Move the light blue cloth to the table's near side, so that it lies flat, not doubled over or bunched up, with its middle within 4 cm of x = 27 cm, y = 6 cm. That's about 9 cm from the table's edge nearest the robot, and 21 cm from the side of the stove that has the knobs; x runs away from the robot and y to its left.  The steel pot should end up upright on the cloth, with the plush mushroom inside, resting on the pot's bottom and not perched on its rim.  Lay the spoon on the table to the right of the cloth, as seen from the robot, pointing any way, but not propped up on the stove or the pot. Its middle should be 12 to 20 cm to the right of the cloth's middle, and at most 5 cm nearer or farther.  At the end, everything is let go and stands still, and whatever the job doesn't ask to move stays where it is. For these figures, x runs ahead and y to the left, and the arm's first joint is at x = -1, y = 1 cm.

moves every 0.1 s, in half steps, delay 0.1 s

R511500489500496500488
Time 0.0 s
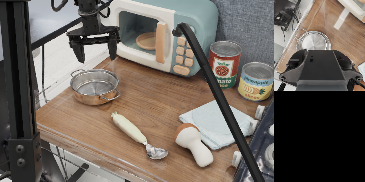C536 R481591405510599510401510498052

R524496480500492500488
R550498451498486502493
R576492431498482502500
R602490410496482502500
R612490403496482504500
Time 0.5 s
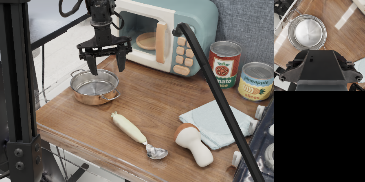C536 R489593394506600507402508482040

R613492397496482504500
R615494393496482502500
R611494395494478505500
R607496398494472505500
R596506407496486502500
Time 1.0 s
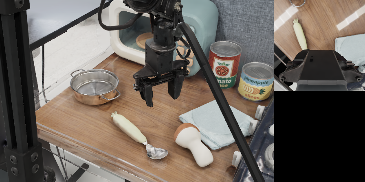C536 R513594371502600503411503455040

R582514414
R557520440
R535524463
R518518480
R505508489
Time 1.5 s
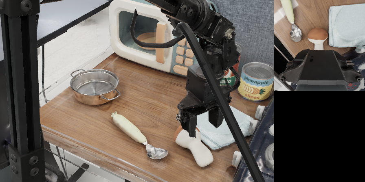C536 R526597357501600501412501453040

R505500493
R505500493
R505500493
R505500493
R506500495
hold
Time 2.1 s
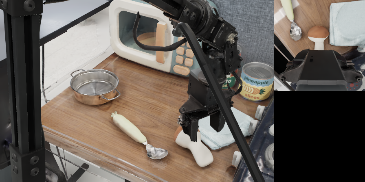C536 R527597356501600501412501453040

hold
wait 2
R498512502
R498524502
R496540502
R496552500
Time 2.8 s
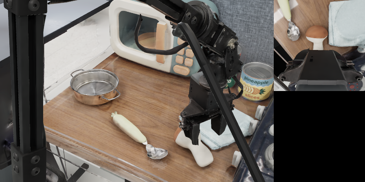C536 R528600356502600502412502453040

R494548501
R494538501
R496520500498498502460
R496508500500498502460
R498502502500498502475
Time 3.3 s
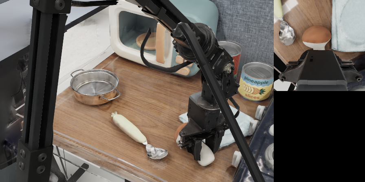C536 R528609356501600501412501453021

R498500502500500500483
R496500502500500500483
R496500502500500502483
R502488504
R505474506
R505448506
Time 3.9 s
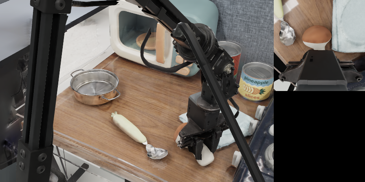C536 R527609356500600500412500452018

R504426504
R507428505503500494490
R505446506503500494490
R502470504
R504484502
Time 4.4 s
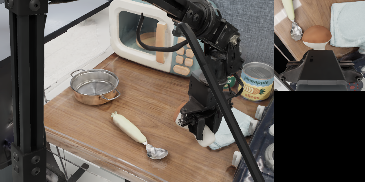C536 R527598357498600500412499452018

R502490500
R502490502
R502490502
R502490500
R502494500
R502496500
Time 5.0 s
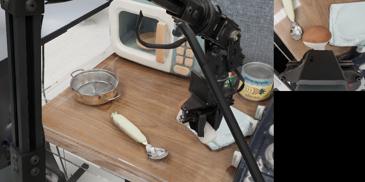C536 R527596357499600501412499452018

hold
hold
R491500509
R480500518
R452498543500494500490
R426500563500490500490
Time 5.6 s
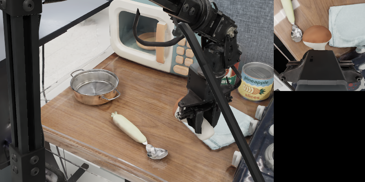C536 R525596359500600501411500454018

R405500583500486500490
R394500592500484500490
R386502595500482500490
R386502595500482502490
R386506591498482502490
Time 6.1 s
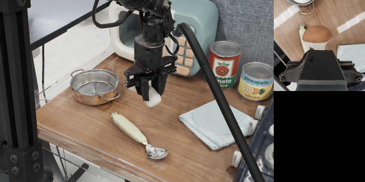C536 R504593379500600503414502449018

R386512589496484502490
R401516576496484502490
R415522560496486500490
R445544533496492500490
R469562517496494500490
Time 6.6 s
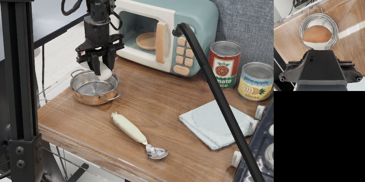C536 R482594397499600503418501442018

R488566503
R496560498
R496550496
R495546494
R495532494496500502514
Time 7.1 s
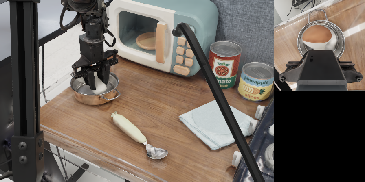C536 R480605400500600503419501441018

R495520494496500502512
R498512496498500500509
R498512498
R496512496
R496508496
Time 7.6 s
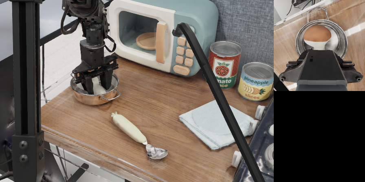C536 R480607399500600502419501441028

R498504498
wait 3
R500490504
R501476508
R501446508
R501420506
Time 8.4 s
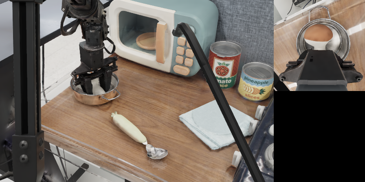C536 R480607399499600499419499441028

R511420491
R522430476506500499500
R545456444
R564476416504498500500
R575488401502498500515
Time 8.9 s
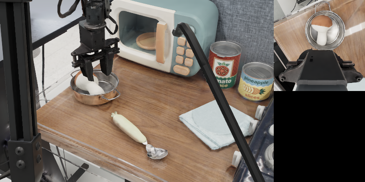C536 R483595391499600499421498439028

R575490403504498500515
R559514422504502500508
R549536439504506500500
R531536465
R518528480
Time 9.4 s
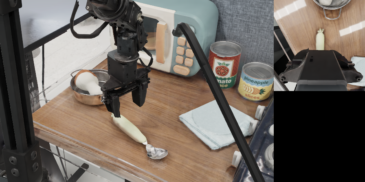C536 R496600373499600500422499437043

R509514493
R506506495
R504500498
R504498500
R504498500
hold
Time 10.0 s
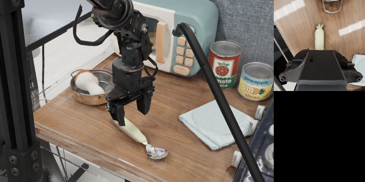C536 R498602371500600501422500438043

hold
hold
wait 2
R500508500
R500518500
R500532498
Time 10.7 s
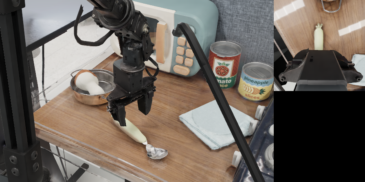C536 R498602372500600502422501438043

R500542496
R499538494
R498528496
R498514498498500500460
R498506498500500500460
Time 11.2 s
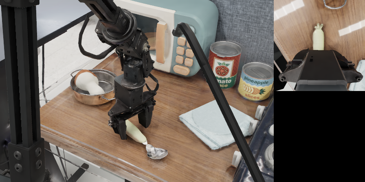C536 R498610371500600501422501438036

R500502500500500500471
R500502500500500500478
R498502500500500500478
R500500500500500500478
R500494502
R501486506
R503468506
R503452506
R503454506
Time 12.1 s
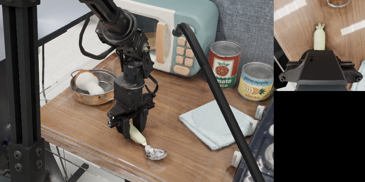C536 R498609370498600498422498438022

R503462508
R502476504
R502486502
R502490502
R502490504
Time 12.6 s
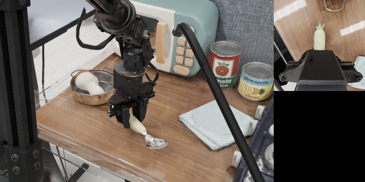C536 R498604371498600500422498438022

R502490504
R502490502
R502492502
R502496500
hold
hold
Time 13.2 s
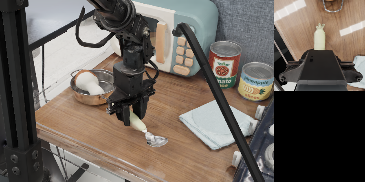C536 R498603371499600500422499438022

hold
R511500491500504498490
R522500482500508498490
R548500459500518500490
R575500441500528500490
R584504430500534500490
R584508428500536500490
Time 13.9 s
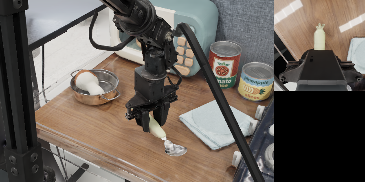C536 R509602364500600501414500448022

R555526449500524502490
R528542473500510500490
R507546487
R495546494
R496530496498500504514
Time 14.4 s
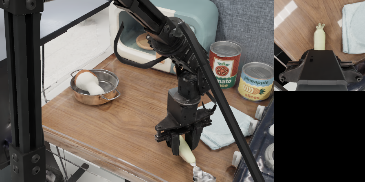C536 R519607356502600502408502460022

R496516496498498504514
R496510496500500502512
R496508498
R496508498
R496508496
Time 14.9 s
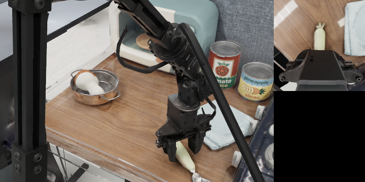C536 R519609356502600501409502459035

R498506498
R498504500
R498504498
hold
hold
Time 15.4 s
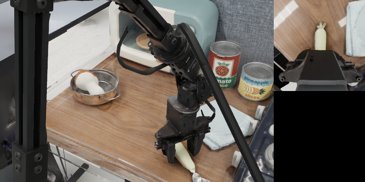C536 R519610356501600501408501460035

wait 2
R502488504
R505478506
R507464509
R507452513
R520454544505488491500
R527464572507478487500
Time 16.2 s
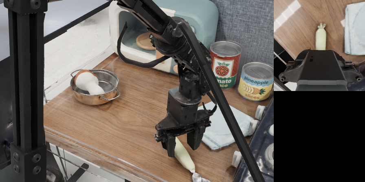C536 R519605357499600501409499459035

R526486582505476487500
R521506578503478492500
R511520553500486496500
R505524530498494498500
R501514514
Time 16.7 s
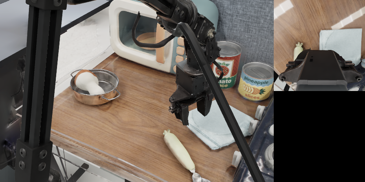C536 R525603373506600506415508448035

R501504506
R498500504
R500498504
R500498504
R500498504
R498498504
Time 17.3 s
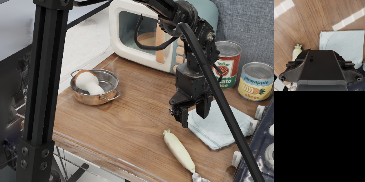C536 R525605373505600505415507447035

hold
hold
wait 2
R502504500
R502512500500498502500
R502512500
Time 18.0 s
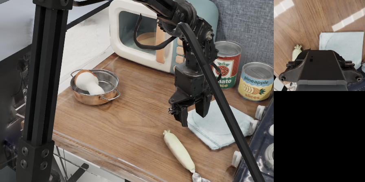C536 R525605374506600505416507446035

R502514500
R504514498
R504512498500498500500
R502514498
R500516498
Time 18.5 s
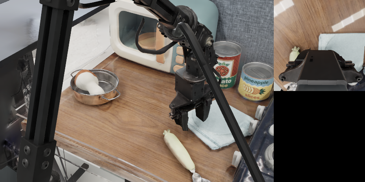C536 R526608374506600505416508446035

R500514496
R500516496
R500516498
R500516498
R500516498
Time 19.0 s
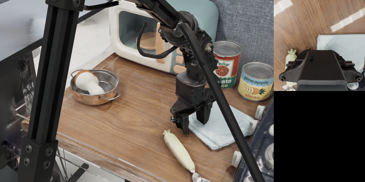C536 R526610375507600506416509446035

R500516496
R500516496
R500500500
R500500500
R500504500
R498506496
R498506496500500500464
R498506496500500500464
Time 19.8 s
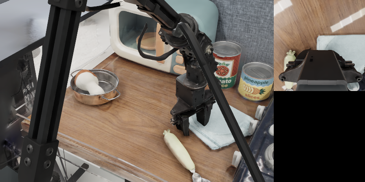C536 R527611375508599506417510446028

R498506496498500502479
R498506496498500502491
R498504496498500502492
R500504498500500500492
hold
R498502498
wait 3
R489500507
R479496516498498500492
R464494527498496502492
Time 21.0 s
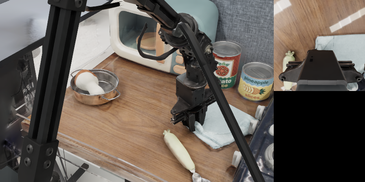C536 R527611376508599507417511446009

R448490543500494502492
R433490554500490500492
R427490557500486500492
R429492553500486500492
R430494547500488500492
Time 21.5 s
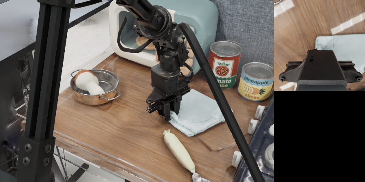C536 R514611384506600506419509442009

R429494531500486500492
R429496515500484500492
R431492492502486500492
R429490470502488498492
R429490454502490498492
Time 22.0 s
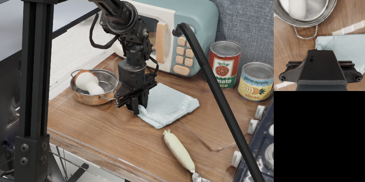C536 R499611387505600506425508434009

R431490448502490500492
R433492446502492500492
R435494446502494500492
R450494460502494500492
R463496473
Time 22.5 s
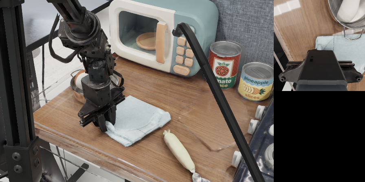C536 R484611374505600508428509431009

R479496486500496500514
R489496495500498500514
R494496499500500500510
R498494502
R498494502
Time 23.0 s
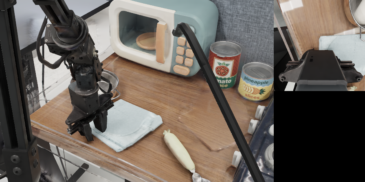C536 R481611371504600507430508429021

R498494504
R498494504
R500496502
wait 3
R500486504
R501474508
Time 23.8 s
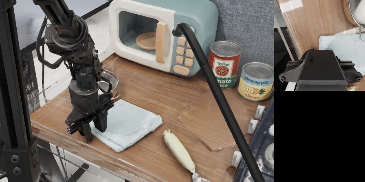C536 R480611371504600506429507430021

R504456520
R509442527
R517428553508500499500
R525424570508500497500
R525446572504512502505
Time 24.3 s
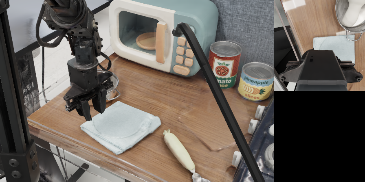C536 R481600376504600503429505430021

R526470562501524506505
R528492564495542511500
R524504568491552515500
R524510562491552515500
R523514552491550515500
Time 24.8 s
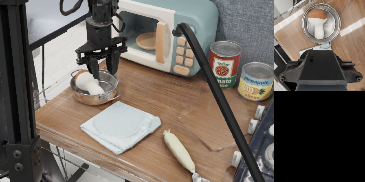C536 R485592393497600501412498452025

R523522550495530509500
R525528552498514502500
R517534537498506502500
R514534525
R511522513
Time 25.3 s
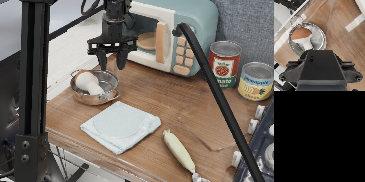C536 R488597403492600498405492469025

R511508507
R508502503
R508500503
R508502503
R508502503
R506502501
R504502502
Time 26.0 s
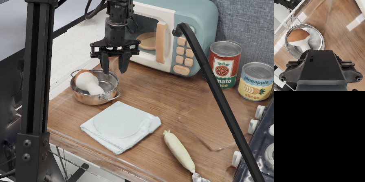C536 R489599404492600498405491471025

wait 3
R496510500
R492520503
R492536503
R490548501
R492542499
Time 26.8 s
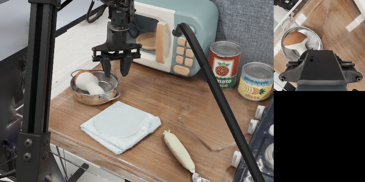C536 R489602406492600499404492472025

R492536497
R492520499498498500474
R494508499500498500474
R494502499500498500488
R494502499500498500495
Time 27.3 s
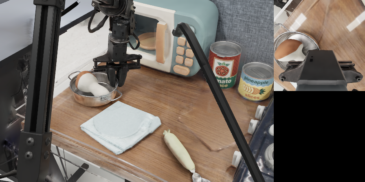C536 R489608406491600499404491473006

R492502499500498500495
R494502499500498500495
R496488502
R497474506
R497464506
R496460502
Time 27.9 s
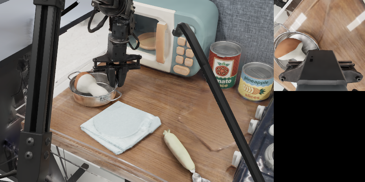C536 R489608405491600497404491472006

R501468506
R503476508
R502484504
R500486504
R500486504
R500486504
R500488502
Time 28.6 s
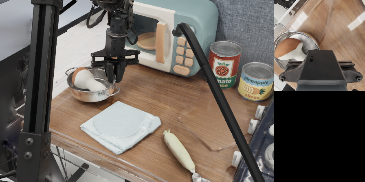C536 R488605405491600497405490471006

R502492502
hold
hold
hold
R505500489
R510498481
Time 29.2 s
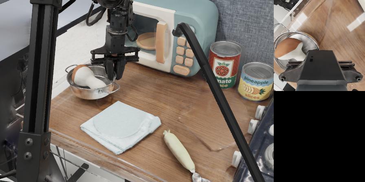C536 R488603406491600498405491471006

R528498457
R540500438
R558498416
R570496405
R562496414502506498495
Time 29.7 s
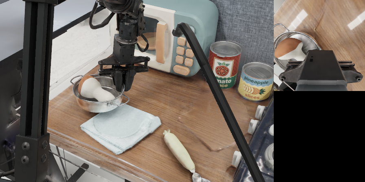C536 R494603392490599496405490469006

R554500429502506498495
R534512457
R522524476
R511528491
R505532493
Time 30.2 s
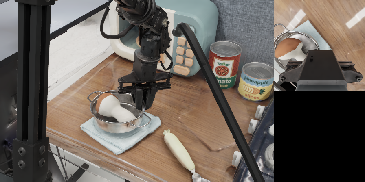C536 R503604381492600500405492471006

R503522494498502500521
R503518490496502502521
R505510493498502502515
R503510494
R503512494
